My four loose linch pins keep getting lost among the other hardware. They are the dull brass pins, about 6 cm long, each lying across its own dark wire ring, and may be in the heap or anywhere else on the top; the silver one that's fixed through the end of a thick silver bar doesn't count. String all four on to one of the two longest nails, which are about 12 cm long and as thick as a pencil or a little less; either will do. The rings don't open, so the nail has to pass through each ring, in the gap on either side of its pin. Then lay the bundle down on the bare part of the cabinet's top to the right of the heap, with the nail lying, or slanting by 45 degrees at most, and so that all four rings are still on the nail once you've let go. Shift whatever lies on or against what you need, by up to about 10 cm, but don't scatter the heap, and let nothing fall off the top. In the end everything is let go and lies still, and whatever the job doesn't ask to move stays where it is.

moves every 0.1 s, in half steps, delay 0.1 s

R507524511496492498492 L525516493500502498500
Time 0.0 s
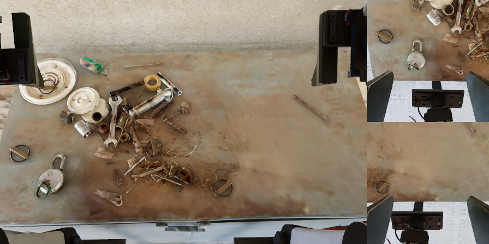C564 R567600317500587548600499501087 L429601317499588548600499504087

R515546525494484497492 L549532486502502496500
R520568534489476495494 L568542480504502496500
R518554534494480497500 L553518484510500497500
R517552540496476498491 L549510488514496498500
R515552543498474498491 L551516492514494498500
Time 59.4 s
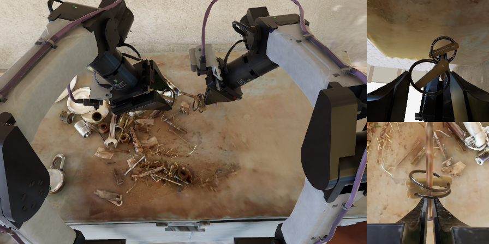C564 R513650335425566491488501599005 L491637329542590494494510599047

hold
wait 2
L507504511500502502490
L516506520500504502490
L516506520
L510518515
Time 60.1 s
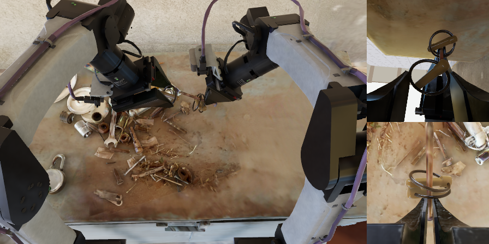C564 R513650335425566491488501599005 L493634330543590497495506600047

L501530506492500503490
L499532506491500505490
L507538507491502505490
L517546508487506506490
L515540506489504505490
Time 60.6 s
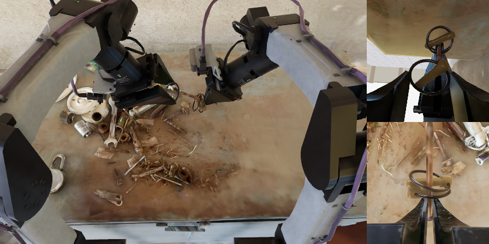C564 R513650335425566491488501599005 L494635331543590496496507600047

L511526505494504503490
L515524504494504503490
L521530506494506503490
L527536507492508505490
L519534506492506505490
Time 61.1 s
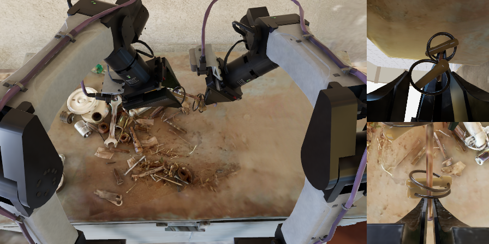C564 R513650335425566491488501599005 L498639331542590491499510599047

L515528508494504503490
L511526509494502503490
L513526509496504502490
L517528506494504503490
L517528506494504503490
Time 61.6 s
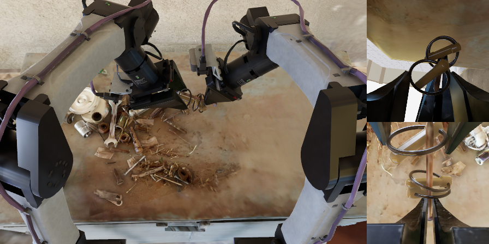C564 R513650335425566491488501599005 L501642331541590488502512599047

L515528508494504503490
L511526509496504502490
L507522505
L504518504
L503516506
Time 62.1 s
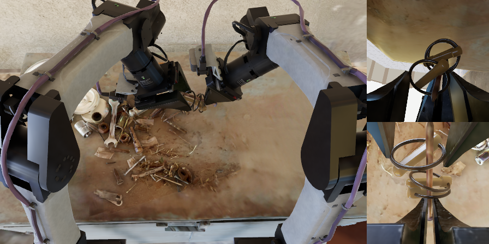C564 R513650335425566491488501599005 L503644332540590486504514599047

L503516506
L503516506
L500516504
L500510502
L500504502
hold
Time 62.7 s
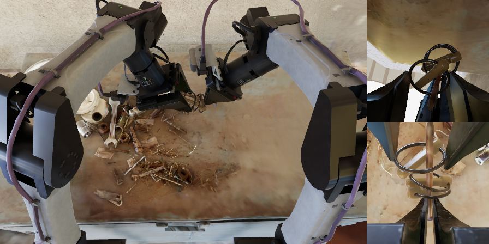C564 R513650335425566491488501599005 L503646332540591485504515599047

hold
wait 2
L498502500500500502526
L498502500500500502526
L498502500500500502521
hold
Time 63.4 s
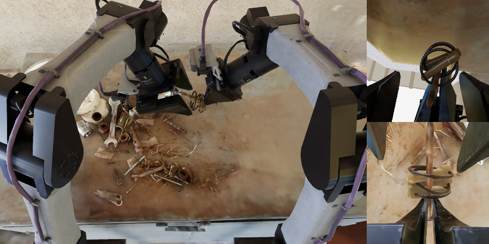C564 R513650335425566491488501599005 L504646332540591485504515599071

L498504498
L498504498
L498504498
L463474496
L427444492
L404440485500500504500
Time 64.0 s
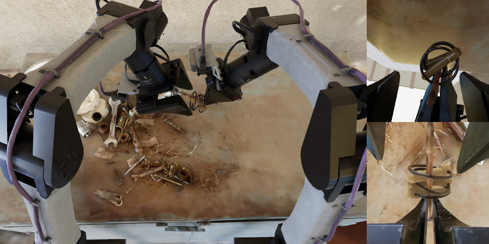C564 R513650335425566491488501599005 L503645333540591485505514599072

L387446476501502508500
L395454461501504510500
L402472455503508512500
L402492453504510514500
L396510451502510516500
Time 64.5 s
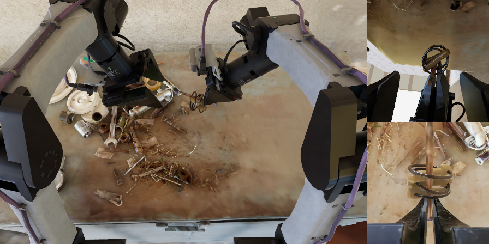C564 R513650335425566491488501599005 L485639333537592488503511599072

L423508458502508514500
L423506460504508514500
L419506461506508513500
L409510462508508515500
L424504472508506513500
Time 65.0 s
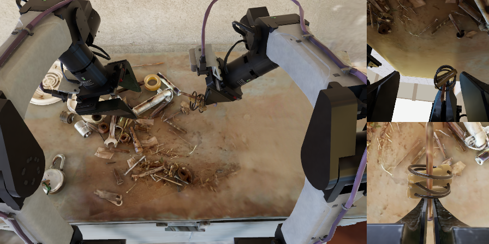C564 R513650335425566491488501599005 L471643329531594487506511599072

L425506476510508513500
L423510474511508513500
L410514470512508515500
L425508474510506513500
L425506478510508515500
